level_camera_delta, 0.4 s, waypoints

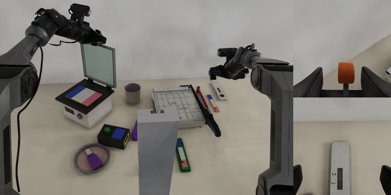R 341 559 858, -3 79 61, 100 0 5, 96. L -182 354 806, 44 54 72, 85 0 -52, 45. Camera 603, 0 62 79, 100 0 0

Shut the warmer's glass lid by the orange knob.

R500496501501500500499 L505502506501499500501
